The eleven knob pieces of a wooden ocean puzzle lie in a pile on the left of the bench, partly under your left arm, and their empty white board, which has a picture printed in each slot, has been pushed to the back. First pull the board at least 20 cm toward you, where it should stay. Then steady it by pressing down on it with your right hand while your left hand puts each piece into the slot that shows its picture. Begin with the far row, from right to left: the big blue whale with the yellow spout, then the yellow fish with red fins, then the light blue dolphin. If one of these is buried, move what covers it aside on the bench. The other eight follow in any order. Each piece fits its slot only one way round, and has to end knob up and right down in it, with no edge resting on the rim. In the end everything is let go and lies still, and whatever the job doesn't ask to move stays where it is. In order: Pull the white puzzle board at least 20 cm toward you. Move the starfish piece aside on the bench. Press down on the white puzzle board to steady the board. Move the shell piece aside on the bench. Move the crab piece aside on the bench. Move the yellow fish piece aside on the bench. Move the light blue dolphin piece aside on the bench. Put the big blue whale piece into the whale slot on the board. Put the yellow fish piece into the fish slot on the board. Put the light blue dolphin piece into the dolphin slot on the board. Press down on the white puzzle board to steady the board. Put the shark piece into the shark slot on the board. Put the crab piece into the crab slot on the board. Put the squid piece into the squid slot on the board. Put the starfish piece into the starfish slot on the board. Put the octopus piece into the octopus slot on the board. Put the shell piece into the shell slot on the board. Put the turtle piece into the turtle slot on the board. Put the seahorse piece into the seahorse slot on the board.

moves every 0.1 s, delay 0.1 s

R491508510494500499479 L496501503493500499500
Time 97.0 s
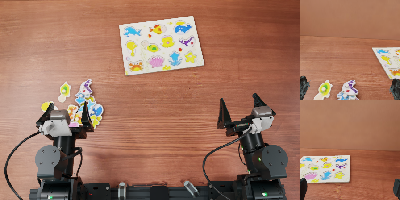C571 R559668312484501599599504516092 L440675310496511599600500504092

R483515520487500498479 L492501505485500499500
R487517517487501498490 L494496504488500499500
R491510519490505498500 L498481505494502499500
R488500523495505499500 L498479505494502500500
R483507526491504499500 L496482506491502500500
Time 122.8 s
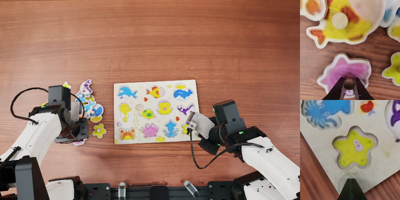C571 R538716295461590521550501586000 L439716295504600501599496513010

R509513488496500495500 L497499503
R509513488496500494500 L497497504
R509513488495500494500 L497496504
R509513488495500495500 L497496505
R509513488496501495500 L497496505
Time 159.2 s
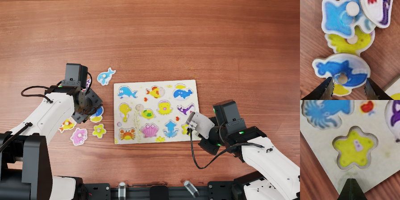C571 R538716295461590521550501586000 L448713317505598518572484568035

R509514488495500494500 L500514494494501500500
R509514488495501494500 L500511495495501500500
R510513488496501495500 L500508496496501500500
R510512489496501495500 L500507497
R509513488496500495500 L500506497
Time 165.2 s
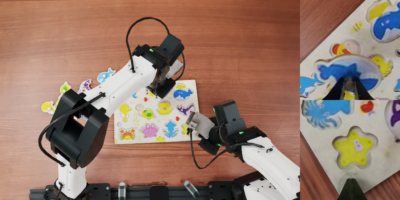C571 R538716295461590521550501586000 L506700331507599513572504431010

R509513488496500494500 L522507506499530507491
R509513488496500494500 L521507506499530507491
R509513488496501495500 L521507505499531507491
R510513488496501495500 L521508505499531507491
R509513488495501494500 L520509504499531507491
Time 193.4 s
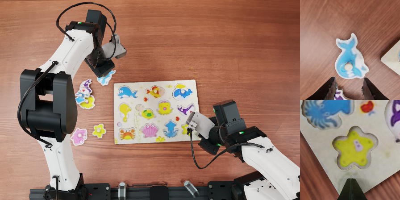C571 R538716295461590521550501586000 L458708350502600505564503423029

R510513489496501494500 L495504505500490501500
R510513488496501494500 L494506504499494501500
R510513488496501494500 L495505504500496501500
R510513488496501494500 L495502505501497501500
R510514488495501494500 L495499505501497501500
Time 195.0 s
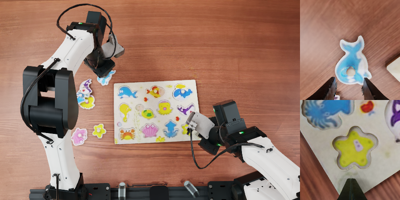C571 R538716295461590521550501586000 L457711351501600503571501430029

R509513488496501494500
R510513488496501494500
R510513488496501494500
R510514488495501494500 L500505499499500500500
R510514488495501494500 L500510499498500500500
R510513488495501494500 L500513498497500500500
R510513489496501495500 L500513498497500500500
R510512489496501495500 L500511499497500500500
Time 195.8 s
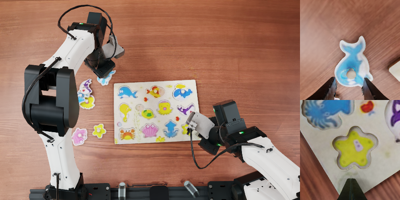C571 R538716295461590521550501586000 L456713351501600501571500430029

R509513488496500494500 L500509499
R509513488496500494500 L500510499498500500500
R509513488495501494500 L500509498
R510513488496501494500 L500507498
R510513489496501495500 L500505499
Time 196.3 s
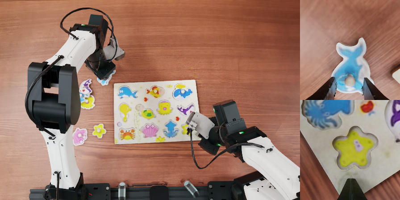C571 R538716295461590521550501586000 L456716350500600498571499430029

R510513488496501494500 L500504499
R509513487495500494500 L500504499
R509513488495501494500 L500504499
R510513488495501494500 L500504499
R510513489496501494500 L500504498
R510513489496501495500 L500503497
R510513488496501494500 L500503497
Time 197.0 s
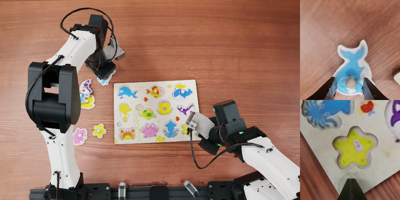C571 R538716295461590521550501586000 L456716351500600499571499430029

R509513488496500494500 L500503497
R509513488495500494500 L500503497
R510513488495501494500 L500502497
R510512489496501495500 L500502497
R509512489496501495500 L500501498
R509513488496500494500
R509513488496500494500
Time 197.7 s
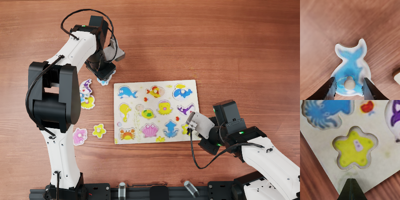C571 R538716295461590521550501586000 L456717350500600498571499430029

R509513488496501494500
R510513488495501494500 L500500500499500500471
R510513488495501494500 L500499500499500500471
R510513488496501494500 L500499500500500500491
R509512489496501495500 L500499502500500500491
R510513488496501494500 L500499501500500500491
R510513488495501494500 L500488505503500500491
R510514488495501494500 L501478508506500499491
R510514488495501494500 L501463511511500499491
R509513488496501494500 L502449514514500498491
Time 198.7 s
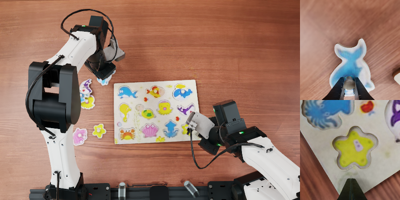C571 R538716295461590521550501586000 L456717350500600498571499430010

R509512488496500495500 L512445507515509499491
R510513489496501494500 L522450498514517499491
R510513488495501494500 L530466486510524501491
R509513488495501494500 L536481478506529502491
R509513488496501494500 L535490477503530503491
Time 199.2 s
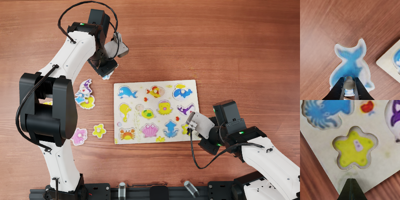C571 R538716295461590521550501586000 L462705349502600510562507421010

R510512489496501495500 L531491479503530503491
R510513489496501494500 L528491482504530502491
R510513488495501494500 L526491483504530502491
R509513488496501494500 L522495484502531503491
R509513488496501494500 L518499486501530503491
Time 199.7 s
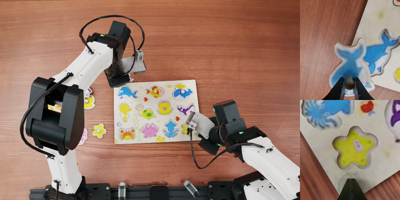C571 R538716295461590521550501586000 L473707341502600507530506405010

R510513488496501494500 L512497491502523502491
R510514488495501494500 L508501493501522502491
R510514488495501494500 L506503494500522502491
R510513488496501494500 L506504494500521502491
R510512489496501495500 L505507493499521502491
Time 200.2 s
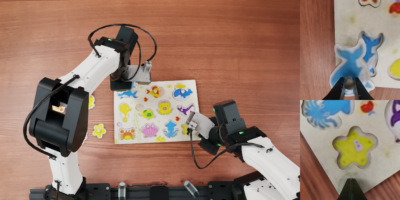C571 R538716295461590521550501586000 L476709338500600505504505400010

R510513488496501494500 L504510493498521503491
R509514488495501494500 L503511493497521503491
R509514487495501494500 L503509494498517502491
R510513488496501494500 L503507495498514501491
R510513489496501494500 L503507494498511501491
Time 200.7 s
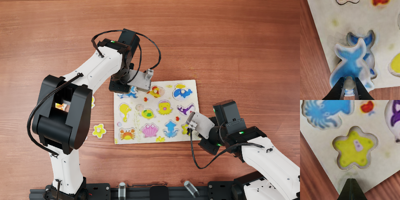C571 R538716295461590521550501586000 L476712337499600503484502401010

R510513488495501494500 L503507494498509501491
R510513488495501494500 L504505495499506501491
R510513489496501494500 L504503496499505500491
R510513489496501494500 L504502496500504500491
R510513488496501494500 L504501496500504500491
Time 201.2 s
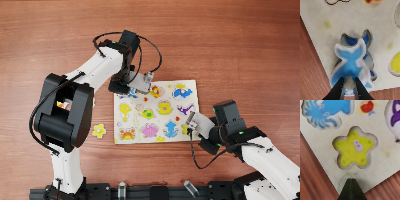C571 R538716295461590521550501586000 L475714336498600501478500402010

R510513488496501494500 L504500496500504500491
R510513488495501494500 L504500496500504500491
R510514488495501494500 L504500497
R510513488496501494500 L502499499
R510513489496501494500 L501498500
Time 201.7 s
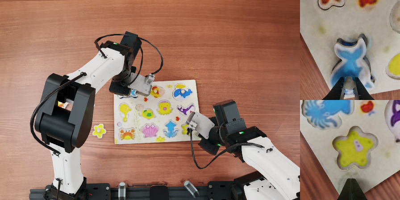C571 R538716295461590521550501586000 L476714335498600500475500403010

R510513488496501494500 L501498500
R510513488495501494500 L501498500
R510513488495501494500 L501498500
R510513488495501494500 L500497501
R510513489496501494500 L500497501
R509513489496501495500 L500497501
R510513488496501494500 L500497501
R510513488496501494500 L500497501
R510513488496501494500 L500497501
R510514488495501494500 L500498501
R510514488495501494500 L500498501
R510513488495501494500 L500498501
R509513488496501494500 L500498501
R509512489496501494500
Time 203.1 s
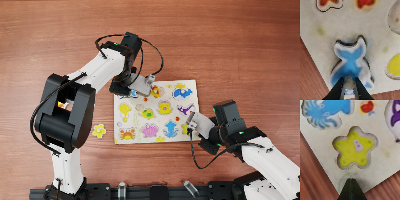C571 R538716295461590521550501586000 L476714335498600501475500403010

R510513489496501494500
R510513488496501494500
R510513488496501494500
R510513488495501494500 L500501501
R510514488495501494500 L501501501
R510513488495501494500 L501503500
R510513488496501494500 L500504500499500500491
R510513489496501494500 L499506498498500501491
R510513488496501494500 L499508497497500501491
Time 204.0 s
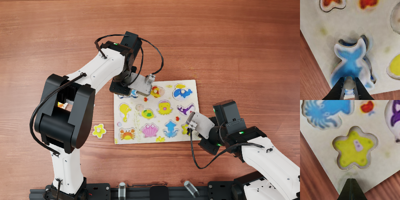C571 R538716295461590521550501586000 L476714335498600501475501403010

R510513488496501494500 L499510497496500501491
R510513488495501494500 L499512496496500501491
R510514488495501494500 L499511497496500501491
R510514488495501494500 L499511496496500501491
R510513488496501494500 L499511497496500501491
R510512489496501494500 L499512497496500501491
R510513488496501494500 L500512497496500501491
R510513488495501494500 L500511496496500501491
R510514488495501494500 L500509498497500501491
R510513488496501494500 L501505500
R510513488496501494500 L501502501
R510513488496501494500
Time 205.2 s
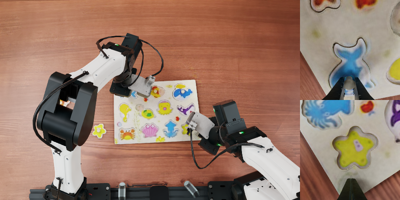C571 R538716295461590521550501586000 L476717335497600499475498403010

R510514488495501494500
R510514488495501494500
R510513488495501494500
R510513489496501494500
R510513489496501494500 L501496501501500500527
R510513488496501494500 L501490503503500499527
R510513488496501494500 L503475507507500498518
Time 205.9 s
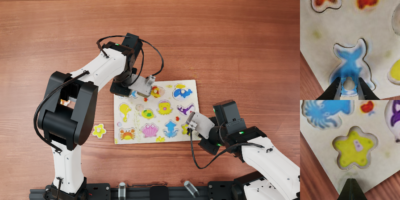C571 R538716295461590521550501586000 L476717335497600499475498403026

R510513488496501494500 L504460511511500496500
R510513488495501494500 L505453513514500495500
R505504496499500498500 L490453514513494494500
R499494504503500501500 L474461513509488495500
R498495503 L475474508505489496500
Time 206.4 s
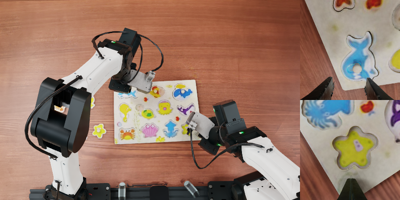C571 R538716295461590521550501586000 L476709338500600506476506403035

R497486507508500502500 L470480506502486496500
R496477512513500503500 L468481505502485496500
R496479511512500503500 L474481505503487496500
R499488519506496503500 L471480506503486496495
R501495529502492503500 L469479506502484496495
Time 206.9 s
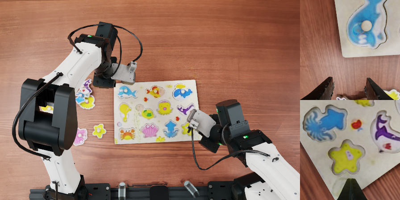C571 R537711298458586530550495586000 L463708340501600504494504400034

R498492543502487505500 L465479508501481495500
R494488549504484508500 L464479511502480495500
R492485538506486507500 L478483508502486496500
R492486535507485508500 L481487505501485496500
R493487537506485508500 L479490505499484496500
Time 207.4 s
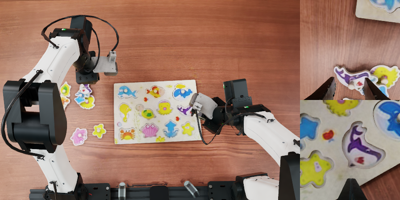C571 R538712311451584522542501591000 L449704342503600502515502401031

R494489542504484509500 L474494505498480496500
R493489541504483510500 L473497505497479496500
R493489540506483511500 L479502502495479496500
R493489538507484512500 L484505502494479496500
R494490535506484512500 L491507501494481497500
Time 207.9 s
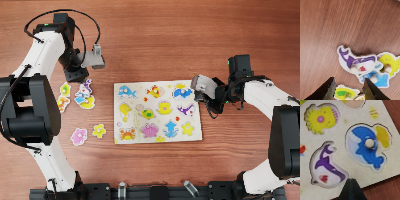C571 R537711326439578513527505596000 L440705343506600496537494407031

R494490533506484512500 L495508500494482497500
R494493531506485513500 L498507499496487498500
R494495528506485513500 L499505500498491498500
R495495519506489510500 L499500500500495499500
R495499515506490510500 L499497501501496499500
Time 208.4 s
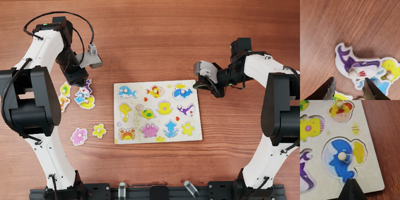C571 R537711337428569501510509599000 L438710342509599489551486415031

R496501512503490511500 L499495501501497499500
R497503511503492509500 L499495501
R497504508504493507500 L499495502
R497501505504495506500 L499495502
R497502505503495505500 L498495502
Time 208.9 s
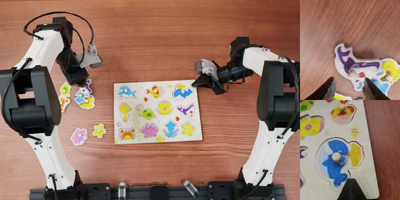C571 R536713339422562494500509600000 L438710342509599488552485416031

R498502504502496504500 L499496501
R498503504501498503500 L500496501
R499504504 L500497501
R499503503 L500497501
R499502504 L500497501
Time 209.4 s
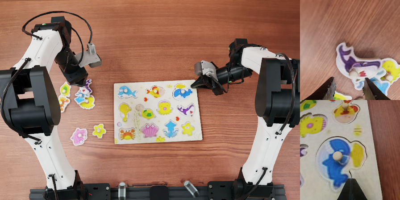C571 R536715338420559491496510599000 L438710342510599489553485417031

R499501503 L500497501
R499501503 L500498500
R499501503 L500498500
R499501503 L500498500
R499501503
R499500503
R500499503
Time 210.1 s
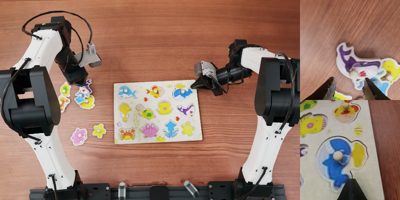C571 R535716338419558491496511599000 L438710342510599489553485417031

R500499503
R500499503
hold
hold
hold
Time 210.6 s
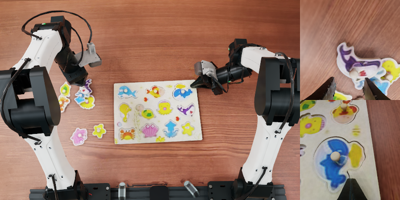C571 R535716339419558491496510599000 L438710342510599489553486417031

hold
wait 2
R500502502499500500500 L500509495497501500500
R500505504 L499516491495501500500
R500505503 L499516491494501500500
R500506500 L500521489493501499500
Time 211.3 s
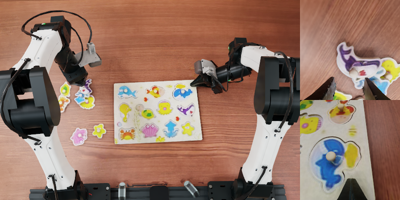C571 R535716340419558492496509600000 L438710342510599489553485417031

R501508498 L500525490492501499500
R501508497 L500525489492501499500
R502508497 L500523490492501499500
R502508497498499497500 L499520491493501499500
R503512495498499496500 L499518492494501500500
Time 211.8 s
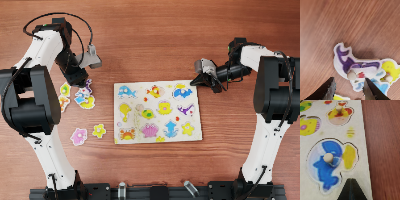C571 R535716341418556492496509600000 L438711341510599487553484417031

R505515493497498494500 L499518492494501500500
R506517492496498493500 L500518492494501500500
R506517492497498493500 L500515493495501500500
R507520491496498492500 L499509495
R508522489495498491500 L499504498
